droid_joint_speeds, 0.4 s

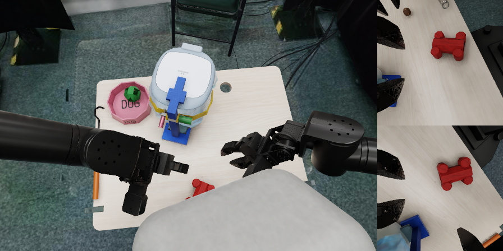R joints -70 -70 103 -134 10 12 45, 283 -107 147, 4 44 -90, 66 66 35, 35. L joints 62 143 33 -133 -33 -5 -29, 271 63 162, 3 -32 -95, 37 89 -28, 53. Camera 153 33 914, 31 -3 -95, -9 -100 0

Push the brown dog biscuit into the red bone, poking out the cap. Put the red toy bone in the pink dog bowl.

[0.01, -0.13, 0.02, 0.38, -0.21, -0.48, 0.05, 0.47, 0.29, 0.43, 0.17, -0.02, 0.15, 0.32, -0.37, 0.23]
